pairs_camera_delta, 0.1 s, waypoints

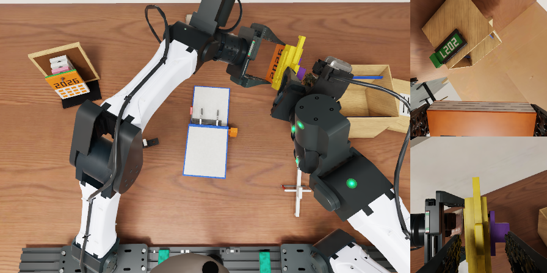R 174 -115 641, 2 -78 62, 94 22 25, 40. L 145 -162 743, 89 16 43, 30 -91 -29, 80. Camera 883, 0 -34 -94

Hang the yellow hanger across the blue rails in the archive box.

R: position x=-5 y=-3 z=+4 rotation rx=-0.1 ry=-0.4 rz=-1.8 grip=+1 | L: position x=+0 y=+0 z=-1 rotation rx=+0.4 ry=+0.3 rz=+0.0 grip=-41
